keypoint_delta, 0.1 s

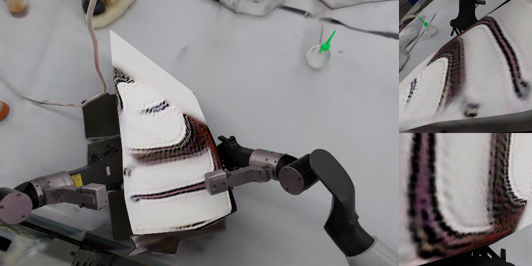R 101 791 274, -58 70 41, -19 -61 77, 0. L -138 784 228, 69 56 46, 16 51 -85, 71. Camera 875, 7 92 38, 100 -7 0

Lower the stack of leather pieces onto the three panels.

R449488494488491494487491494 L480491497508489503509491495
